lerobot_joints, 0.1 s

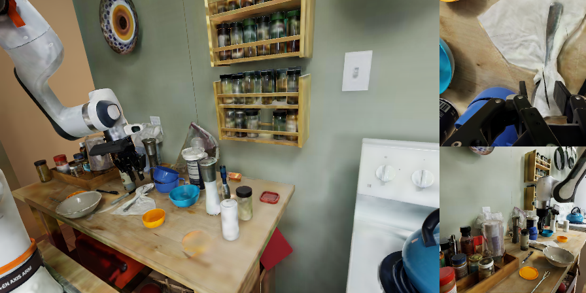R joints -8 -2 26 -149 -18 149 16, 432 120 97, 9 -15 -98, -29 94 -17, 35. Camera -53 -612 467, 78 54 -32, 54 -84 -9
{"j1.pos": -8.2, "j2.pos": -1.7, "j3.pos": 26.3, "j4.pos": -148.8, "j5.pos": -18.3, "j6.pos": 149.4, "j7.pos": 15.6, "grip.pos": 40}

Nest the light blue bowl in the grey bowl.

{"j1.pos": -13.0, "j2.pos": -4.6, "j3.pos": 21.8, "j4.pos": -151.7, "j5.pos": -31.1, "j6.pos": 151.2, "j7.pos": 5.4, "grip.pos": 41}
